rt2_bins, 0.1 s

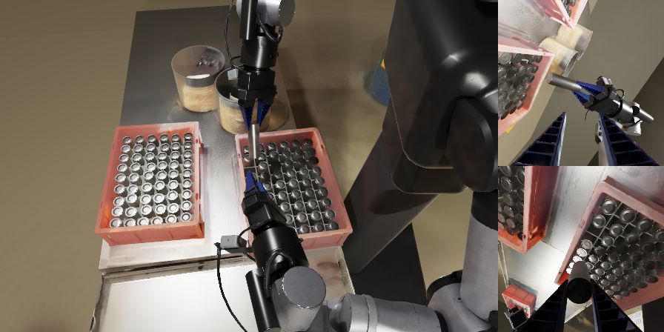R 342 -84 246, 9 41 -91, -76 -57 -32, 30. L 321 106 280, 36 -91 -21, 50 0 87, 44. Camera 296 468 860, 6 -57 -82, -99 -10 0

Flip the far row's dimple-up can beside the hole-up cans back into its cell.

0 127 127 129 141 133 123 255 128 122 127 128 128 128 144
